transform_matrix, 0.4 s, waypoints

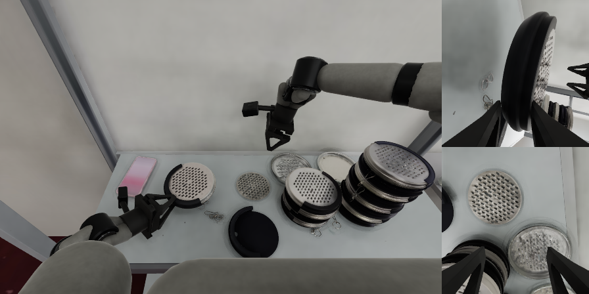R 538 -100 171, 0 15 -99, 98 -21 -3, 59. L 381 186 85, 69 -65 -33, 26 -20 94, 28. Base. Camera 65 63 618, 71 -2 -71, -1 -100 2
right matrix: 0.209 0.978 -0.002 0.538 0.967 -0.206 0.147 -0.100 0.144 -0.032 -0.989 0.171; gripper: 0.059
left matrix: 0.676 0.260 0.689 0.381 0.736 -0.202 -0.646 0.186 -0.029 0.944 -0.328 0.085; gripper: 0.028
base: 0.000 0.000 0.000

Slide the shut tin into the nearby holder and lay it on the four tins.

right matrix: 0.441 0.897 -0.010 0.535 0.897 -0.441 0.032 -0.178 0.025 -0.023 -0.999 0.188; gripper: 0.043
left matrix: 0.821 0.214 0.529 0.377 0.569 -0.249 -0.784 0.125 -0.036 0.945 -0.326 0.120; gripper: 0.000
